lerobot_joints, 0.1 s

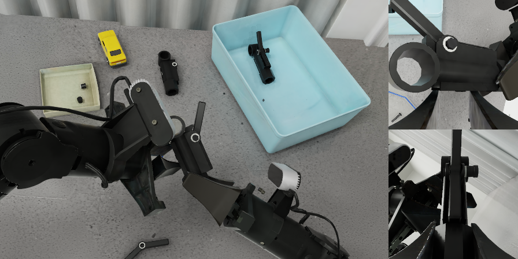R joints 23 59 -21 -43 -61 98, 195 -61 237, 44 87 24, 54 -4 -84, 30. L joints -47 80 -89 -18 60 26, 224 -17 251, 28 -65 -70, -92 -39 -1, 25. Camera 0 -3 714, 50 -10 -86, -2 -99 11
{"right_j1.pos": 22.5, "right_j2.pos": 59.4, "right_j3.pos": -20.7, "right_j4.pos": -43.1, "right_j5.pos": -60.7, "right_j6.pos": 97.8, "right_grip.pos": 30, "left_j1.pos": -47.4, "left_j2.pos": 79.6, "left_j3.pos": -88.9, "left_j4.pos": -18.3, "left_j5.pos": 59.6, "left_j6.pos": 25.6, "left_grip.pos": 25}

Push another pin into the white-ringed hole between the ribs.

{"right_j1.pos": 22.6, "right_j2.pos": 59.4, "right_j3.pos": -21.2, "right_j4.pos": -43.5, "right_j5.pos": -60.6, "right_j6.pos": 97.4, "right_grip.pos": 0, "left_j1.pos": -43.3, "left_j2.pos": 72.0, "left_j3.pos": -81.9, "left_j4.pos": -21.8, "left_j5.pos": 60.4, "left_j6.pos": 29.6, "left_grip.pos": 27}
